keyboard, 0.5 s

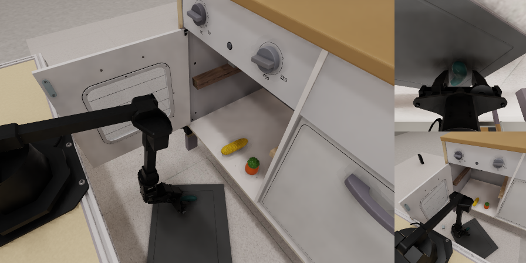R -49 716 319, 50 82 28, -48 0 87, 41. Camera 742, 0 76 65, 100 0 0

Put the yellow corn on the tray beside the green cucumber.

> d14 r85 w10 k4 j8 z9
